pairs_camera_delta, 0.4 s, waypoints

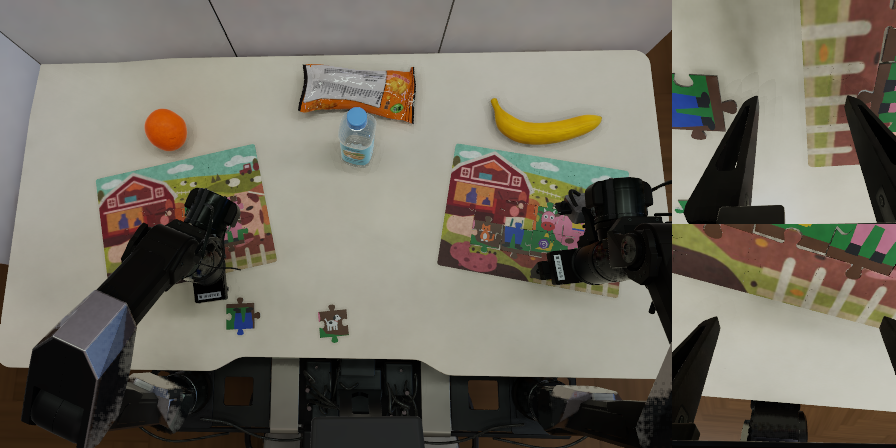R 370 73 763, 4 19 98, 99 -11 -2, 97. L -197 83 825, 5 20 98, -14 -97 21, 53. Camera 849, -5 -19 -98

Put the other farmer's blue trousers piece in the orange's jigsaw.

R: position x=+0 y=+0 z=+0 grip=+1 | L: position x=+44 y=+72 z=-11 rotation rx=+0.8 ry=+1.0 rz=+4.6 grip=-1
